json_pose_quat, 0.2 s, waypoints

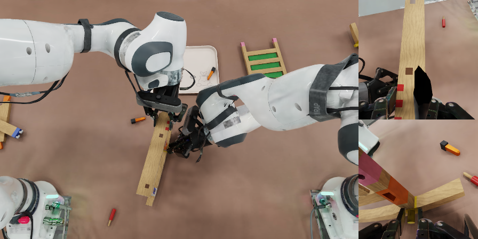R 180 55 30, -13 76 -63, 88 -20 -42, 21. L 219 76 186, -48 12 -87, 24 97 0, 44. Camera -82 7 1034, 35 2 -94, -1 -100 -2
{"right": {"position": [0.180, 0.055, 0.030], "rotation": [0.393, -0.755, -0.495, -0.173], "gripper": 0.021}, "left": {"position": [0.219, 0.076, 0.186], "rotation": [0.254, -0.118, -0.960, -0.029], "gripper": 0.044}}

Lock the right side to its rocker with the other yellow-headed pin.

{"right": {"position": [0.177, 0.054, 0.031], "rotation": [0.394, -0.753, -0.499, -0.170]}, "left": {"position": [0.218, 0.077, 0.186], "rotation": [0.255, -0.118, -0.959, -0.029], "gripper": 0.004}}
